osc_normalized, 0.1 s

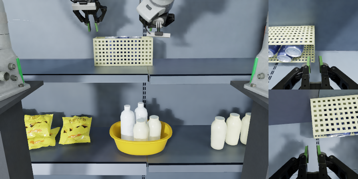R 390 -75 538, 86 4 -51, -2 100 3, 25. L 405 183 538, 41 -1 -91, -3 100 -3, 25. Camera -573 -1 565, 96 1 -29, 1 -100 0

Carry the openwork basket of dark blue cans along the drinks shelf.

[0.000, 0.000, 0.000, 0.000, 0.000, 0.000, 0.42, 0.000, 0.000, 0.000, -0.001, -0.003, 0.001, 0.43]
